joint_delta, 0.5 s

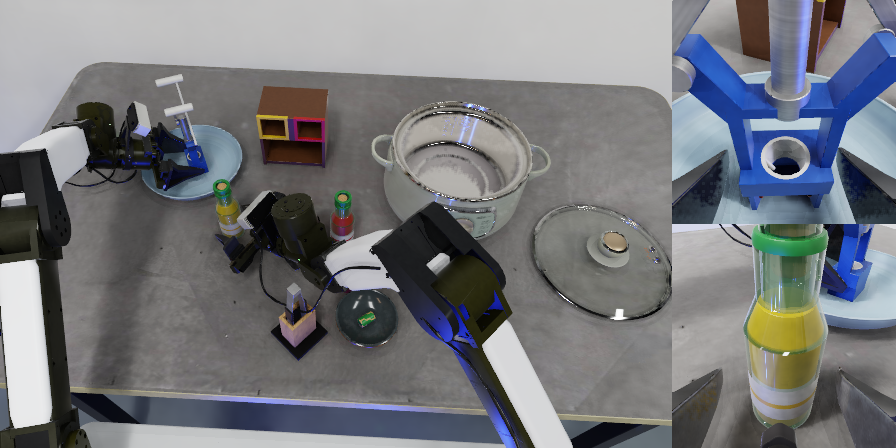R joints 44 137 81 37 -13 -5, 413 166 31, 46 82 -35, 87 -49 0, 70. L joints 12 148 116 -34 62 64, 566 269 27, 35 -83 -43, -92 -40 2, 63. Camera -78 -30 726, 58 2 -81, 5 -100 1

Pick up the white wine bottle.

R503515524490502500497 L500500500500500500501
